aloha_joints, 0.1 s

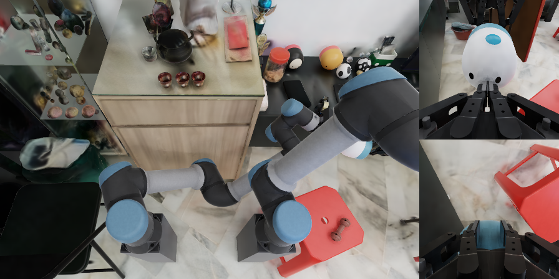R joints -251 -66 100 -111 -83 35, 331 -703 218, 4 27 -96, -96 27 3, 30. L joints -245 38 -68 -112 -125 21, 375 -561 208, -25 -83 -50, -96 26 4, 1. Camera -152 18 1104, 51 -2 -86, 0 -100 2
[-4.272, 0.663, -1.193, -1.958, -2.188, 0.375, 0.01, -4.382, -1.149, 1.750, -1.932, -1.448, 0.603, 0.36]

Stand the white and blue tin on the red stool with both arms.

[-4.276, 0.675, -1.180, -1.942, -2.239, 0.429, 0.00, -4.417, -1.165, 1.816, -1.954, -1.419, 0.622, 0.36]
